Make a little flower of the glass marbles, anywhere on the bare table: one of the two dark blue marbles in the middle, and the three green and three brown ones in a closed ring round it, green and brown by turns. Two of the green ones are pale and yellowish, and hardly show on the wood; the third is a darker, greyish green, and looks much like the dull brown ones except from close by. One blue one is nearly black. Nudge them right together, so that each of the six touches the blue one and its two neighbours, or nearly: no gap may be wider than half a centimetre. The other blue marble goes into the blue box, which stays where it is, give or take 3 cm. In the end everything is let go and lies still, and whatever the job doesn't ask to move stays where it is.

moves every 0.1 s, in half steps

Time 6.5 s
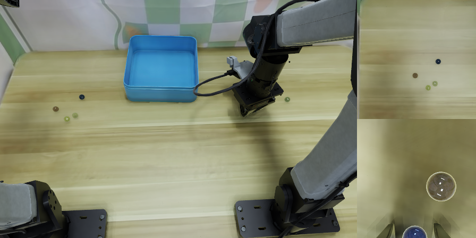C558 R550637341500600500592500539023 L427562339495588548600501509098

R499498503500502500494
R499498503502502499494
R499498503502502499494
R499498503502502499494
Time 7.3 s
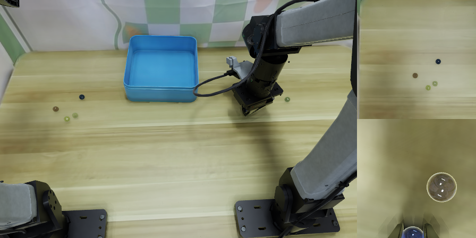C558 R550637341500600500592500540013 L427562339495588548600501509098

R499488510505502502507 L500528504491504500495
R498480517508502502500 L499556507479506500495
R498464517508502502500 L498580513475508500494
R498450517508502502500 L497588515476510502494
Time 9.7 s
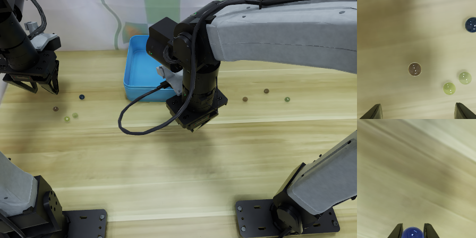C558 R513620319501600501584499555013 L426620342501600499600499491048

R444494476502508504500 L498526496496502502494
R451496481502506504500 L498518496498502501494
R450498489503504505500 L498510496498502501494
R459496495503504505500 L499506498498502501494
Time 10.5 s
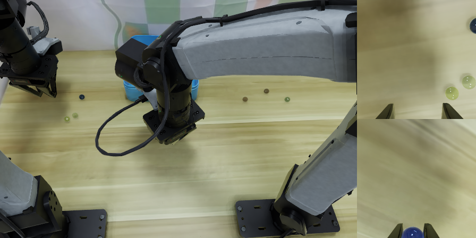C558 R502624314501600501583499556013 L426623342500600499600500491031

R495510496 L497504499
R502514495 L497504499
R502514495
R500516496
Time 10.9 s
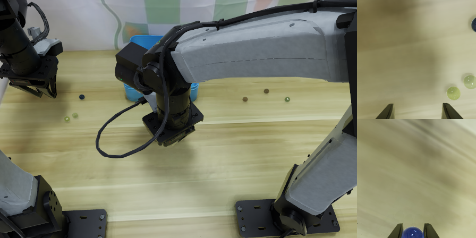C558 R502626314501600501583499556013 L426623341500600498600500491031

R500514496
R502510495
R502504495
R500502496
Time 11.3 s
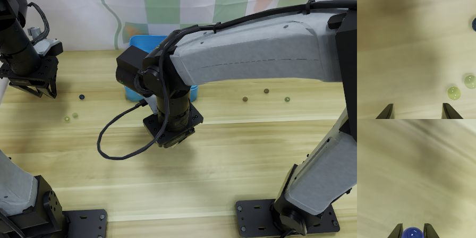C558 R502628314501600501583498556013 L426623341500600498600500490031

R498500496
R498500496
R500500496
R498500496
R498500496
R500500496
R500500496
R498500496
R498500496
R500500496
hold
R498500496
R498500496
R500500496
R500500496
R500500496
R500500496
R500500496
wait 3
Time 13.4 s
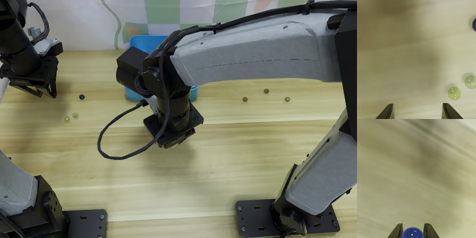C558 R502628313501600501584498554013 L426623341500600498600500490031

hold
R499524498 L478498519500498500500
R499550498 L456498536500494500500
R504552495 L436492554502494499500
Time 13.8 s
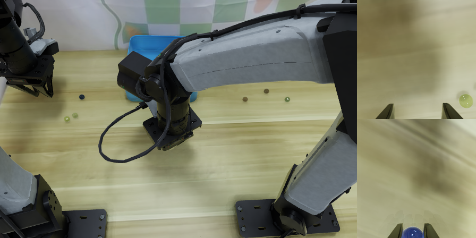C558 R502633314500600502584499554013 L421625344500600497600500494031

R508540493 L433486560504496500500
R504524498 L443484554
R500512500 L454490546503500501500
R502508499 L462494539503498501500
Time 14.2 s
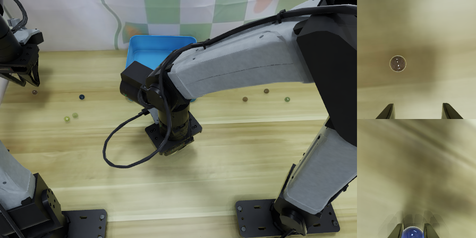C558 R502636313501600501584499554013 L412625351500600497600500497031

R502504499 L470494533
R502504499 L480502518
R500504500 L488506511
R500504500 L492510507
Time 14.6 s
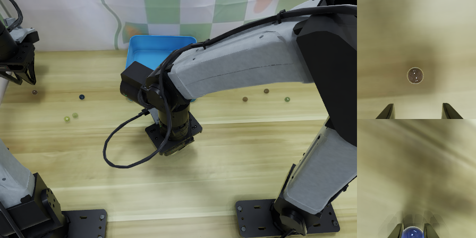C558 R502636313501600501584499554013 L408626354500600498600500499031

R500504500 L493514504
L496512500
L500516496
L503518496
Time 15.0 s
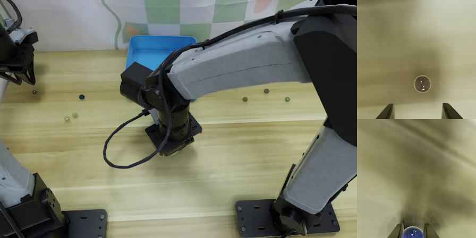C558 R502637313501600501584499554013 L407628355500600499600500499031

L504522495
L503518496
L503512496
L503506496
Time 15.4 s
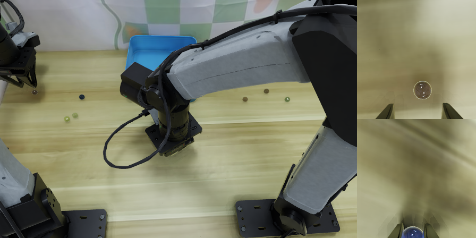C558 R502637313501600501584499554013 L407630354500600499600500498031

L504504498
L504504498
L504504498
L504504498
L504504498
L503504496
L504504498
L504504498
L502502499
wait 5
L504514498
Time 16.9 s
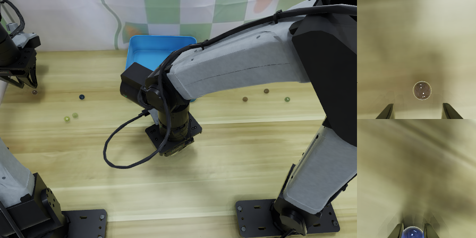C558 R502637313501600501584499554013 L407631354500600498600500498031

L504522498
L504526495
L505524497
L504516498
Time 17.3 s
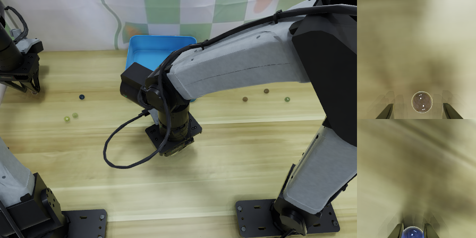C558 R502637313501600501584499554013 L407635354500600498600500498031

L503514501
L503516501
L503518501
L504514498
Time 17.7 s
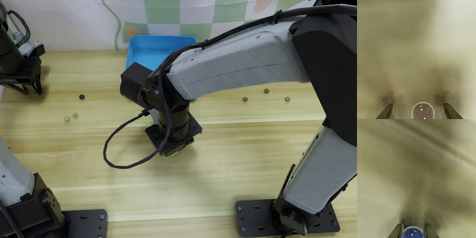C558 R502637313501600501584499554013 L407637354500600498600500498031

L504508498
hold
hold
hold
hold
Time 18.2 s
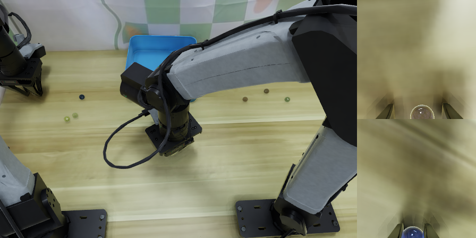C558 R502637313501600501584499554013 L408638353500600498600500498031

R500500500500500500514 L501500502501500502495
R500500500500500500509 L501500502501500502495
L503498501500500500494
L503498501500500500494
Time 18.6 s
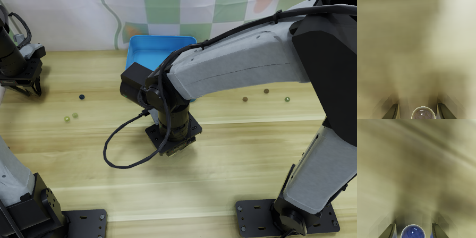C558 R502637313501600501584499554023 L407638353500600498600500498024

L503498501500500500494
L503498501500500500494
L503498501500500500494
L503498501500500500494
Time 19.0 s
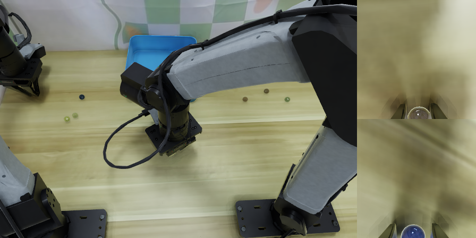C558 R502637313501600501584499554023 L407638353500600498600500498016

L503498501500500500494
L503498501500500500495
L501498502500500500495
L500498500500500500495
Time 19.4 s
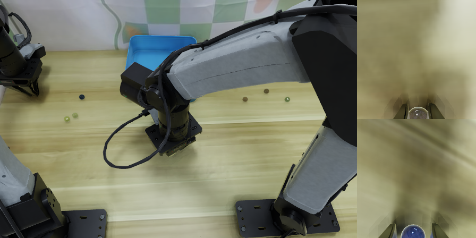C558 R502637313501600501584499554023 L407638353500600498600500498013

R493490504504500503500 L496490509503500501507
R484482509506500506500 L493480516506500503500
R487460509506500506500 L494458517506500503500
R488438507503500505500 L494436517506500503500
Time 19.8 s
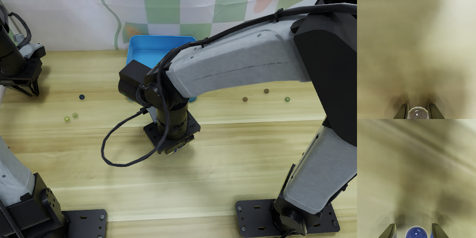C558 R502635314501600501584499554023 L408637353500600497600499498013

R504426516503504505508 L510422510509504504500
R518424529507506508508 L526414506512510505500
R538436543506506506500 L549418494514512504500
R552450549505506504500 L567428484514512504500
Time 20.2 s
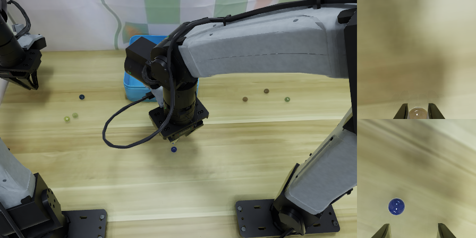C558 R506626318501600501586499550030 L412628352500600498600500493013

R558460552505504504500 L574446468508512502500
R543468536505498504500 L553462476505506502500
R544472535505496504500 L552468474505504502500
R552474540504498503500 L561472469505504502500
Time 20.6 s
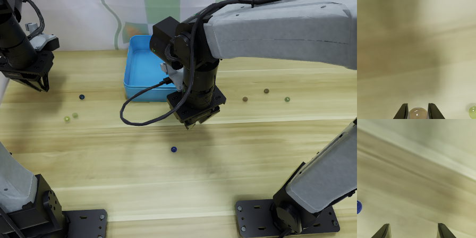C558 R514624324500600501588499548030 L422625346500600498599500487013

R563474548 L576468463505506502500
R544476535 L555468476505504502500
R544476535504496503500 L555472475505502502500
R552476540504498503500 L561476469505502502500
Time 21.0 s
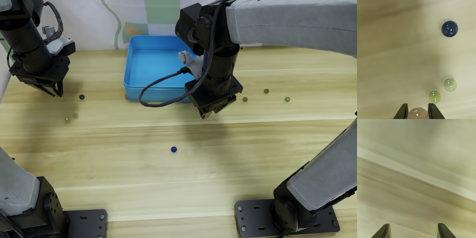C558 R523622331501600500589499545030 L433623341499600498598500482013

R564478549504502503500 L575476461504504500500
R545482537 L554476473507502501500
R546486534 L553478471506500499500
R552492537500498500500 L561482466504502500500
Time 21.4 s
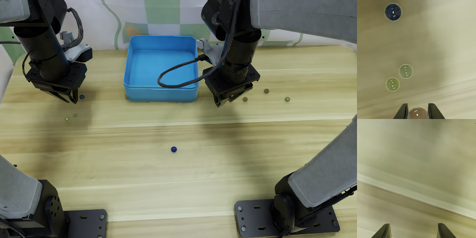C558 R532621338500600502590499543030 L443622336499600498597501478013

R566496546 L575480461504504500500
R547498531 L555482472
R543500529499496498500 L553482471504498500500
R544500530500498500500 L560486465504500500500
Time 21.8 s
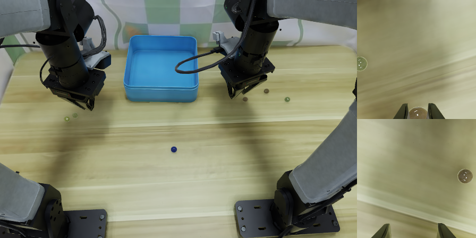C558 R541621344500600501591500541030 L454621331499600498596501473013

R555504538499502498500 L574486457504502500500
R540502528 L552484469
R530504522500500500500 L550486470504498500500
R528504521 L559488465504500498500
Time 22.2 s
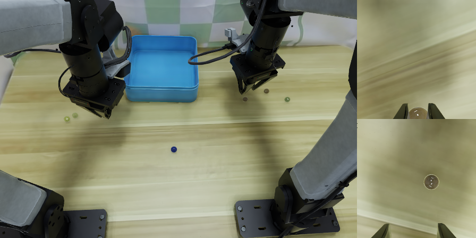C558 R547622347500600500592500539030 L463621326498600498595501470013

R532508526502502499500 L572488456504502498500
R522504520 L551488468
R508510511 L551490468504496498500
R499516507 L559490465504498498500
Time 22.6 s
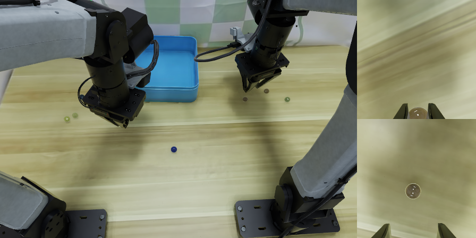C558 R550624351500600501592500538030 L475621320498600499593501464013

R496526502 L573492458504502498500
R498524492 L552492469
R500528484492502498500 L554496473501498497500
R501530481492502498500 L562498471501500497500
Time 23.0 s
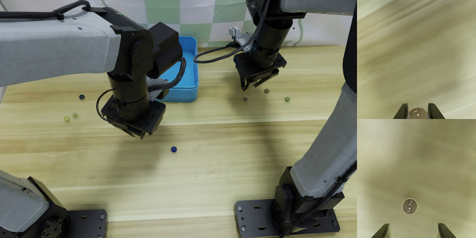C558 R550626353500600503592499538030 L482621314498600499592502461013

R502530483495502498500 L565500469501502497500
R501522481495500498500 L565498478503502496500
R501516481495500498500 L561496487503502494500
R502512483495500498500 L553494493505502493500
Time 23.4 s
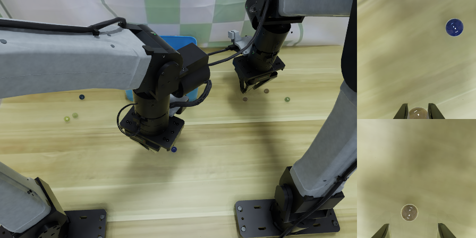C558 R550628353500600503592499538030 L491624307495600497590503456013

R502512483495502498500 L536500503505500493500
R500512484495502498500 L522504511503498494500
R500512484495502498500 L513508511502498495500
R500512484495500498500 L508510510
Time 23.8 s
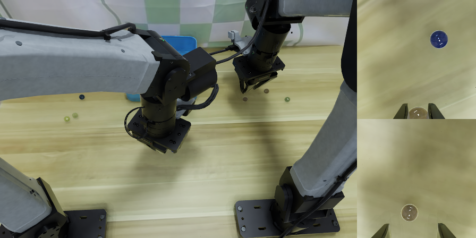C558 R550628353500600503592499538030 L494625308497600499590502456013

R502512483495500498500 L505508504
R502512483495500498500 L500512500
R502512483494502497500 L498514501
R500510484495502498500 L498518501
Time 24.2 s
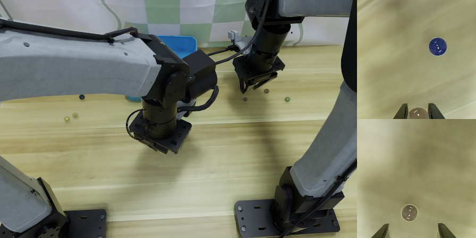C558 R550628353500600503592499538030 L495627308498600499590502456013

R500510484495502498500 L498514501
R500510484495500498500 L498508501
R500510484495500498500
R500510484495500498500
R500510484495502498500
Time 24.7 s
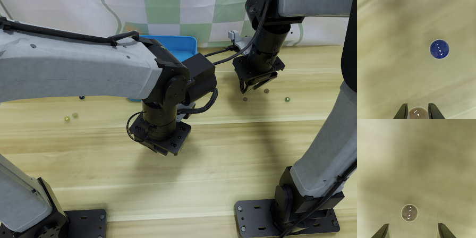C558 R550628352500600503592499538030 L494629308497600499590502456013

R500510484495502498500
R501510486
R499508487
R500508488
R500506488
R500508488
R500506488
R500506488
R500508488
R500508488
R500506488
R500506488
R500506488
R500506488
R500506488
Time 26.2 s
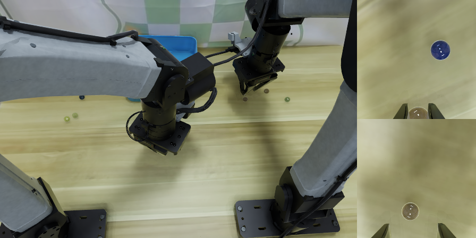C558 R550629352500600502592499538030 L494629308498600499590501456013

R500506488
R500506491
R500504496
hold
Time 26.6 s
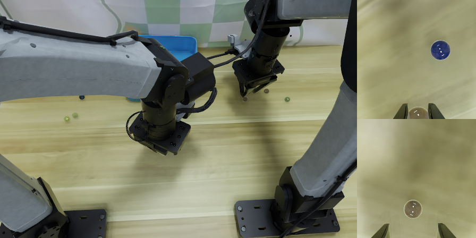C558 R550630351500600501593500538030 L494629308498600499590501456013

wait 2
R499516498 L503512501
R499530498 L506520503
R500538496 L505526502
R499526494 L502518499
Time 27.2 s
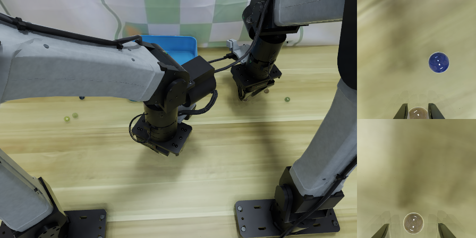C558 R550634351500600501593500538030 L495632309498600499590501456013

R500520496 L502516499
R500516500 L503516501
R500518500 L502520499
R501514497 L501520497
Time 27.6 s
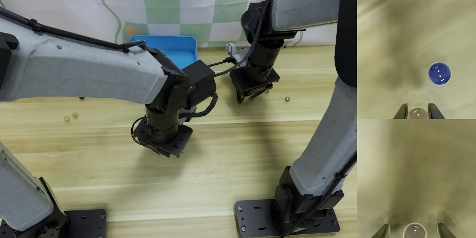C558 R550637350500600501593500538030 L496634310498600499590501456013

R500508500 L501518497
L501518497
L498516496
L498510496
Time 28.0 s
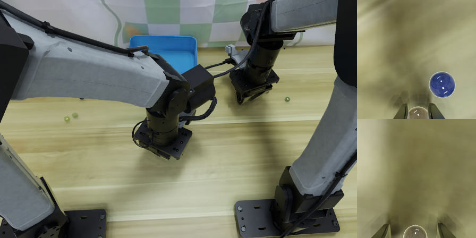C558 R550637350500600501593500538030 L496637310498600499590501456013

L498504496
hold
hold
hold
R500500500500500500495 L502502499500500500514
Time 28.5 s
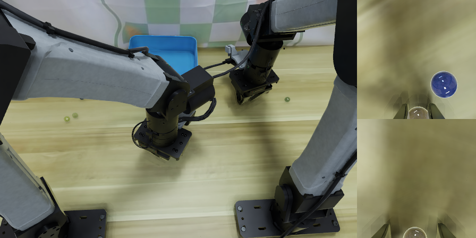C558 R550637350500600501593500537029 L496637309498600499590501456016

R500500500500500500495 L502502499500500500509
R500500500500500500494
R500500500500500500494
R500500500500500500494
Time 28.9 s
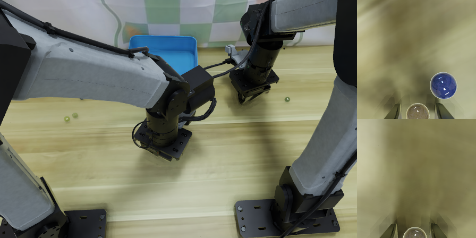C558 R550637350500600501593500537020 L496637309498600499590501456022

R500500500500500500494
R500500500500500500494
R500500500500500500494
R500498500500500500495
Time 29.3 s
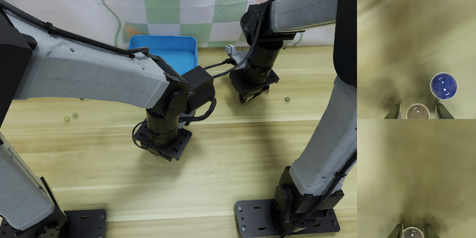C558 R550637350500600501593500537013 L496637309498600499590501456022

R500500500500500500495
R500500500500500500495
R500498500500500500495
R499490507503500501507 L506490503504500498500
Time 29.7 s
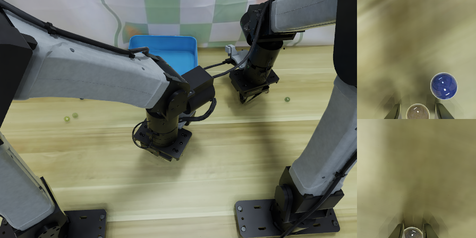C558 R550637350500600501593500537013 L496637309498600499590501456022

R498482517507500501500 L512482509504500495500
R498460517507500501500 L512460509504500495500
R498438517507500501500 L512438509504500495500
R487420509507496501500 L501422522507504492508
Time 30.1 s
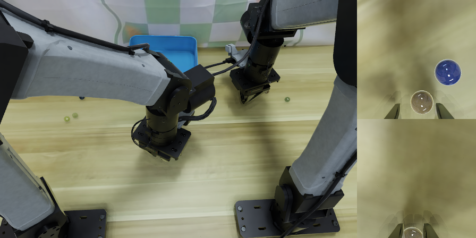C558 R550636349500600498593500537013 L494636308495600497590503456022

R476408506513492502500 L490412535509510488508
R461416492514492501500 L467424543509514488500
R453428480514494501500 L450438550509516491500
R447440470511496503500 L438448550507518492500
